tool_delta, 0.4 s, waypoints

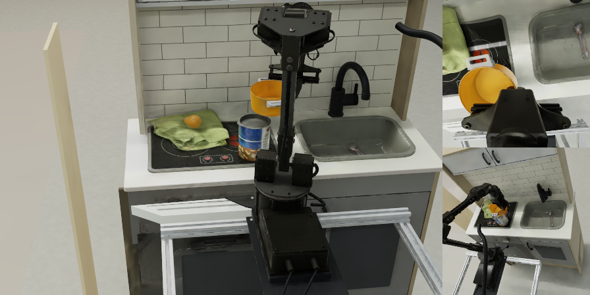R 142 517 1070, -7 100 6, 100 7 -5, 4. Camera 719, 0 52 86, 100 0 0

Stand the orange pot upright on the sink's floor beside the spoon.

R535596503502499553496
